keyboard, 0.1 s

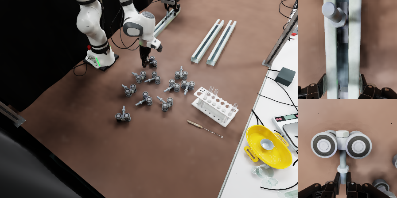R -89 840 894, -14 99 -6, 38 0 -92, 12. L 148 843 1530, 0 100 1, -85 0 53, 57. Camera 870, -5 81 58, 100 7 0

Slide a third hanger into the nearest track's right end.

R> d3 r11 w2 x12 L> x27
